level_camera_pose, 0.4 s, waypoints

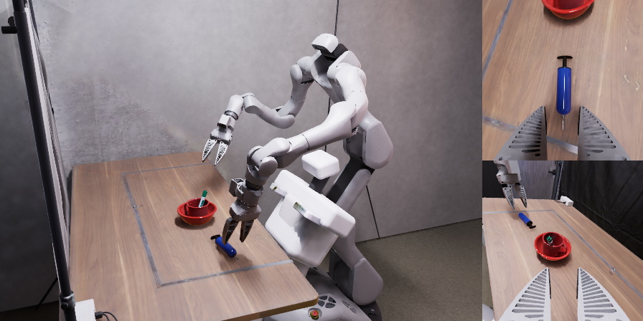R -137 672 1836, -34 59 -73, -94 -25 24, 49. L -26 786 1349, -27 94 19, 84 13 52, 61. Camera 861, 0 34 94, 100 0 0
R466668709466559427406475524049 L493697587473594519584513552061

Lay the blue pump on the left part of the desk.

R466668709466559427406475524051 L495681585472594519584515552070
